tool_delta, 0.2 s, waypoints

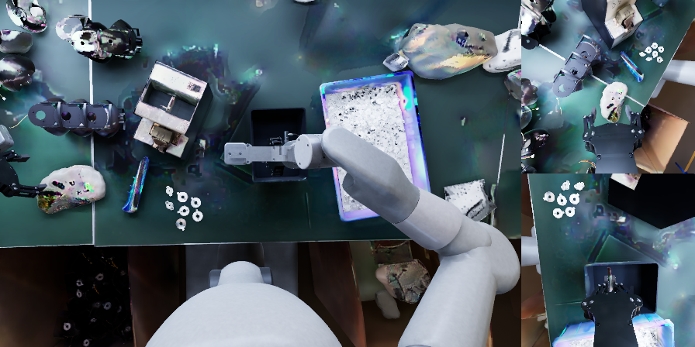R 62 782 29, -31 95 -1, -6 -1 100, 8. L -457 716 -8, 35 93 7, 56 -15 -82, 71. Camera 877, 6 100 -1, 100 -6 0

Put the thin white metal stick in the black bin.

R471504554498499504492 L406487551471459515500
